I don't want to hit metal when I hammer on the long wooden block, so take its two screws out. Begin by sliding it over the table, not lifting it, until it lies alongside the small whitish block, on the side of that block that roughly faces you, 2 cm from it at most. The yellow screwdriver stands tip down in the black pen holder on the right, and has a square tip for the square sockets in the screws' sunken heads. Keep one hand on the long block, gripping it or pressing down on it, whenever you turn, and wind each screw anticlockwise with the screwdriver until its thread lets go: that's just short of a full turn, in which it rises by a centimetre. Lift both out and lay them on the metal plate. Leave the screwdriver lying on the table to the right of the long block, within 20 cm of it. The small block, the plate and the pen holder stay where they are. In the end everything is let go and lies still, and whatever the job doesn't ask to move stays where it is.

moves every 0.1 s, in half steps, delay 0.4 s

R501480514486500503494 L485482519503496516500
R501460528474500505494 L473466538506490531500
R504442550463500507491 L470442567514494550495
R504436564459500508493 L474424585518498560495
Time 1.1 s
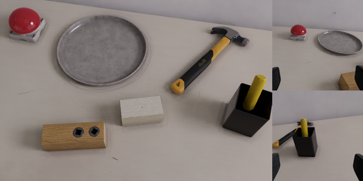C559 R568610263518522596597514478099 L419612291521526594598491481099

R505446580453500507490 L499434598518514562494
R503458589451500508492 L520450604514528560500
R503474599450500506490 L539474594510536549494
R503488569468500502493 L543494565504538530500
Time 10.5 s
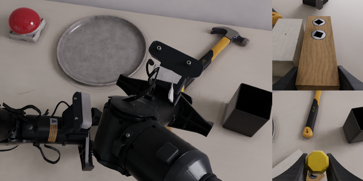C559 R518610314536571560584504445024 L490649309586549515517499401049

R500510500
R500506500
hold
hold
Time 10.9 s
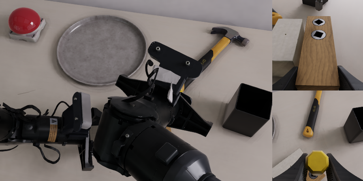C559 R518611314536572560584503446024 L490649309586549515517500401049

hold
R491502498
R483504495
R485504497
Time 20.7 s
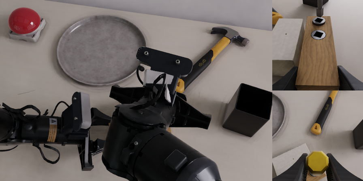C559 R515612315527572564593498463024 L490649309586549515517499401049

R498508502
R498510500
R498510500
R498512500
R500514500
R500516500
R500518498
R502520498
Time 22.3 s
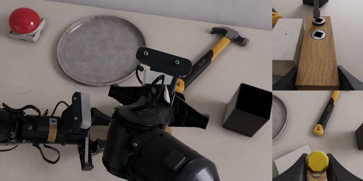C559 R514614315526572565593500463024 L490649309586549515517499401049

R502520498
R504520497
R504516497
R501514496
R502510498
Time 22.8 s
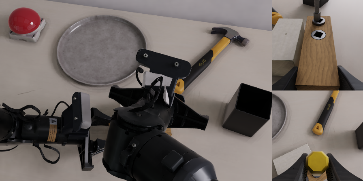C559 R514614315526572565593500463024 L490649309586549515517499401049

hold
hold
R500502500500486500490
R496502501500470500490
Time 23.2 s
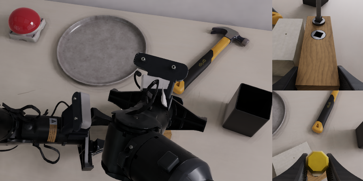C559 R514616315526572564593498464024 L490649309586549515517499401049

R494502503500442500490
R493500503500420500490
R490500502500404500490
R489504498498410500490
R492498500502430500490
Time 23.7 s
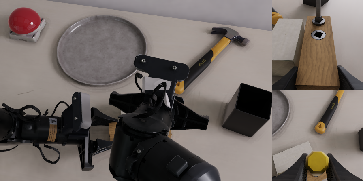C559 R514616315513572568598499483024 L490649309586549515517499401049

R493504495500444498490
R491502496502448500490
R497508493499450496490
R493502495502446500490
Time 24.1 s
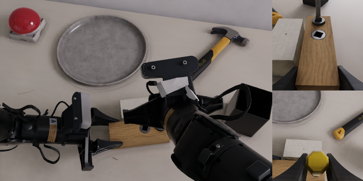C559 R513616315483573566597501525024 L490649309586549515517499401049

R493504493500436500490
R489502494500444502490
R486500492500428502490
R486500491500416502490
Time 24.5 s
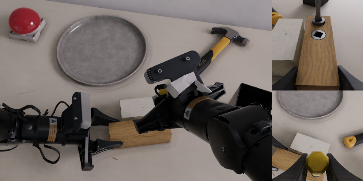C559 R513616315463573558585501553024 L490649309586549515517499401049

R486500491502400500490
R488500488502412502490
R489500488500428502490
R490494492500458502490
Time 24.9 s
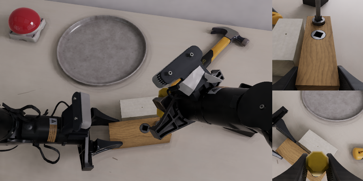C559 R512615315443573538558502582024 L490649309586549515517499401049

R491486494500482502490
R491472498502500502490
R490458500502510502490
R492452500502514502490
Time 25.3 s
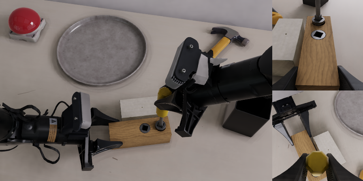C559 R512615314433572517528503596024 L490649309586549515517499401049

R492448500503514504490
R494456501505532503490
R497466505505552503490
R502472510507578503490
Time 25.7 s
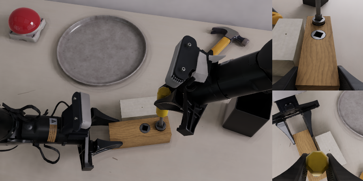C559 R511614314435573519531504595024 L490649309586549515517499401049

R507474515507596503490
R511476516507596503490
R509472517509574504490
R511474512507562505490
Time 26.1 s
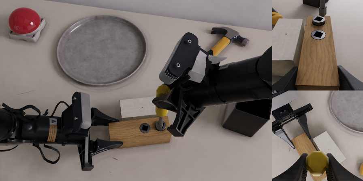C559 R511612313442575533553504585024 L490649309586549515517499401049

R509470513509556506490
R506472509507560505490
R504468511511556506490
R506470511511568504490
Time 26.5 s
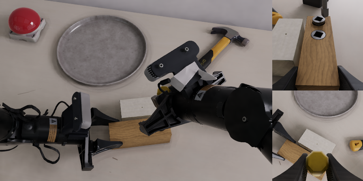C559 R512612314465577554585501553024 L490649309586549515517499401049

R506470511509554504490
R512474510509572504490
R514478508506586501490
R513480506506586501490
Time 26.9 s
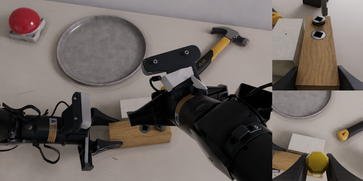C559 R514611314486575564597498522024 L490649309586549515517499401049

R515482503506576501490
R512490500504544501490
R506498497504520501490
R501502496
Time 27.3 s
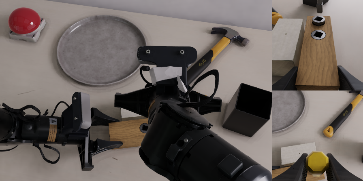C559 R514610315518573565597498475024 L490649309586549515517499401049

R497504496502500500490
hold
hold
R498492500
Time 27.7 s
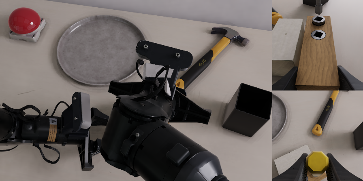C559 R515611316526573563593499463024 L490649309586549515517499401049

R498492500
R500492502
R500492502
R500494502
